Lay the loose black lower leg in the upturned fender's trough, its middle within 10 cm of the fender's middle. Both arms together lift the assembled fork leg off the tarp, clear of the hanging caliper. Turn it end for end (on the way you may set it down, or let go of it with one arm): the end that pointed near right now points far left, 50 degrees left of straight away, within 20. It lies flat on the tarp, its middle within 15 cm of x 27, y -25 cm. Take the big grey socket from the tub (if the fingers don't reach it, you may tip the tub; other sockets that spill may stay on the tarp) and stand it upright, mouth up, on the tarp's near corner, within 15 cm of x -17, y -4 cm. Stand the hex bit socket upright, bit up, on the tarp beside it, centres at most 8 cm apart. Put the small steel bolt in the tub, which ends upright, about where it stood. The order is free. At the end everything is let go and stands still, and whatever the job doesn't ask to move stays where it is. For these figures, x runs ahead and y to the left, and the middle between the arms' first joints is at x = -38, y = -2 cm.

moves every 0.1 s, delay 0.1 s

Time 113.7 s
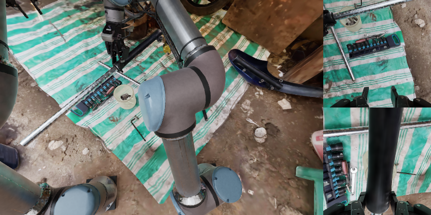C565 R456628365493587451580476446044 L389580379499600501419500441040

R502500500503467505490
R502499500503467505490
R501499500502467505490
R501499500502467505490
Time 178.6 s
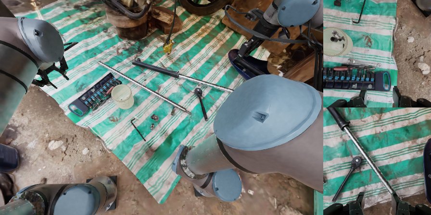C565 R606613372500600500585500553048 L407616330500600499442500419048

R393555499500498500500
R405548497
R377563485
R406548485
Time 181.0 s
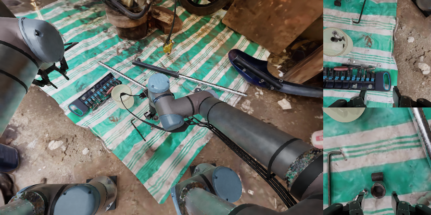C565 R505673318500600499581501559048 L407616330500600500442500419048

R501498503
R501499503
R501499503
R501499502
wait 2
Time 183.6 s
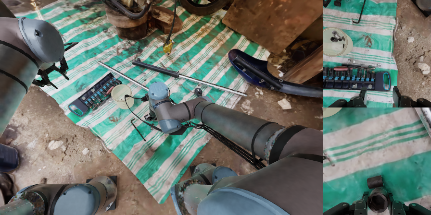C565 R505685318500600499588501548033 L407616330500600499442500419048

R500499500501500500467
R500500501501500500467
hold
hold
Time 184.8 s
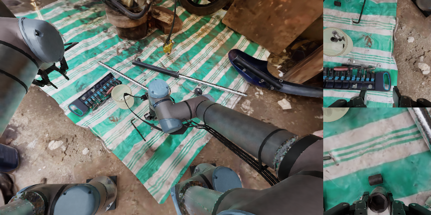C565 R505679318500600500588500548033 L407616330500600499442500419048

R487441451
R485444441
R486453444
R488461450
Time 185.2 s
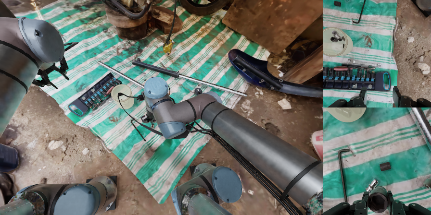C565 R502665308500600500588500548033 L407616330500600499442500419048

R492473465
R495483478
R497490488
R498495494
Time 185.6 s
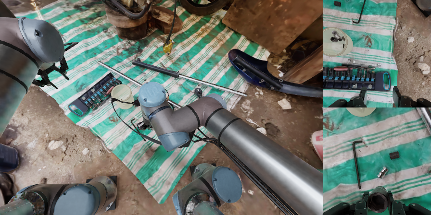C565 R500658298500600500588500548033 L407616330500600499442500419048

R499497497
hold
hold
R501502502
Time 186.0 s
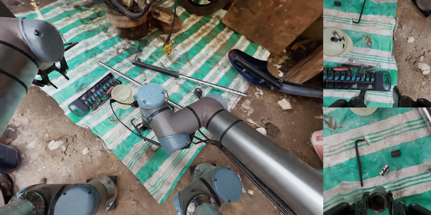C565 R499656296500600500588500548033 L407616330500600499442500419048

R501502503
R501502502
R500502502
hold
hold
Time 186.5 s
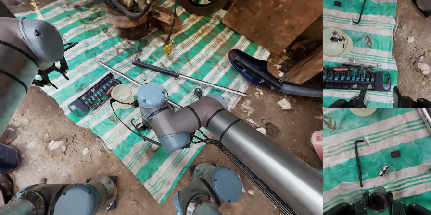C565 R499656297500600500588500548033 L407616330500600499442500419048

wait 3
R497508494
R490528481
R483553462
R481573443
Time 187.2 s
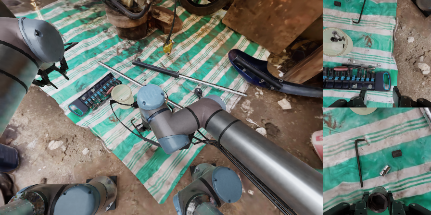C565 R498659296500600500588500548033 L407616330500600499442500419048

R483580432
R489569437
R494549453
R498529470
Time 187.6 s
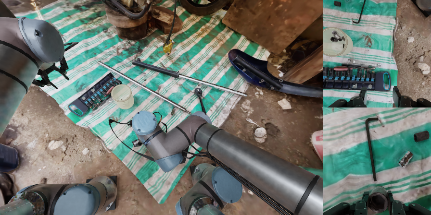C565 R494677282500600500588500548033 L407616330500600499442500419048

R500515484
R500507492
R500503496
R500501498
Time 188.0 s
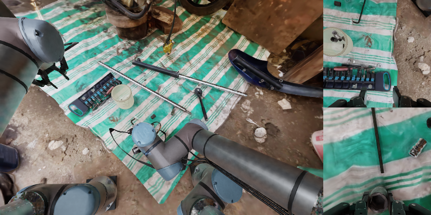C565 R493682276500600500588500548033 L407616330500600499442500419048

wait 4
R500500501
R500501501
R500502501
R500502501
R500503501
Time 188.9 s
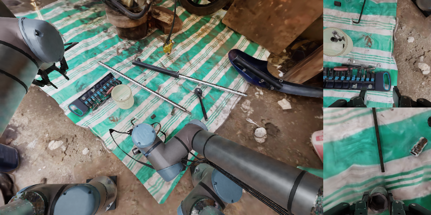C565 R493682276500600500588500548033 L407616330500600499442500419048

R500503500
R500504500
R500504500
R500504500
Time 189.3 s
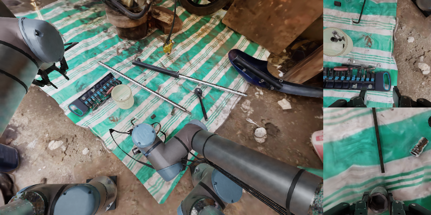C565 R493683276500600500588500548033 L407616330500600499442500419048

R500504500
R500504500
R500504500
R500503500
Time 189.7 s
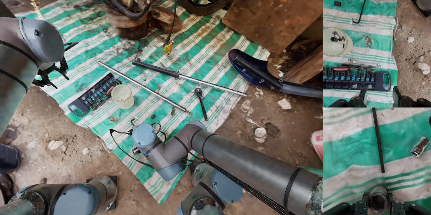C565 R493684276500600500588500548033 L407616330500600499442500419048

R500503500
R500503500
R500504500
R500504500
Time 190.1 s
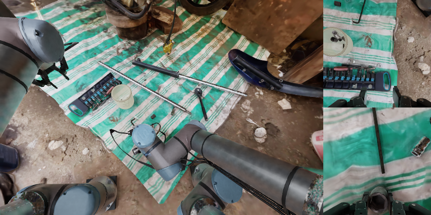C565 R493685276500600500588500548033 L407616330500600499442500419048

R500504500
R500503500
R501503500
R500500500
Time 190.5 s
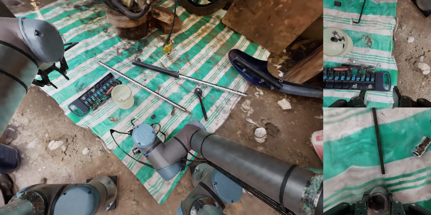C565 R493685276500600501588500548032 L407616330500600499442500419048

hold
R500499500
R500498500
R500498500
R500498500500500500516
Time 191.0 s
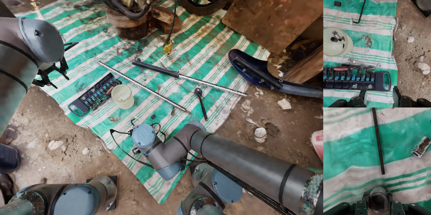C565 R493685276500600500588500548032 L407616330500600499442500419048

R500498500500500500516
R500498500500500500516
R500498500500500500516
R500498500500500500512
